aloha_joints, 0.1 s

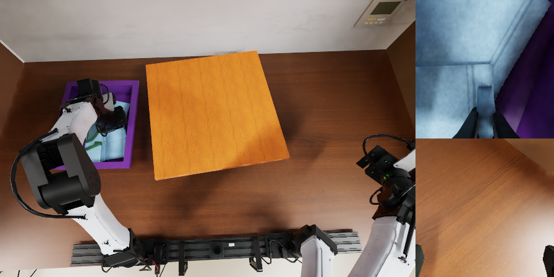R joints -47 52 46 -35 -3 -3, 199 -459 218, 55 -53 -65, -69 -72 0, 95. L joints 14 120 85 -40 6 -4, 440 338 28, 26 -6 -96, 28 -95 13, 11. Camera 66 28 794, 36 -2 -93, -4 -100 0
[0.250, 2.103, 1.477, -0.694, 0.109, -0.075, 0.12, -0.826, 0.899, 0.804, -0.617, -0.050, -0.048, 1.00]

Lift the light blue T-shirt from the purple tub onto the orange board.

[0.250, 2.107, 1.480, -0.695, 0.105, -0.077, 0.00, -0.826, 0.899, 0.804, -0.617, -0.050, -0.048, 1.00]
